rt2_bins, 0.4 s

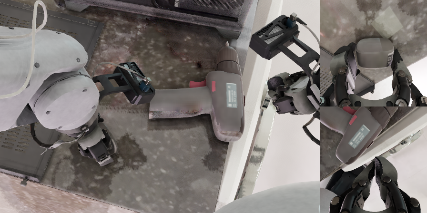R 360 -96 90, 46 29 -84, 53 -85 0, 0. L 330 199 23, 8 -17 -98, -90 -43 0, 58. Camera 8 187 734, 47 -13 -87, -13 -99 7

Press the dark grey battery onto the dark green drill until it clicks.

0 127 132 106 128 128 128 255 136 124 141 128 128 111 220
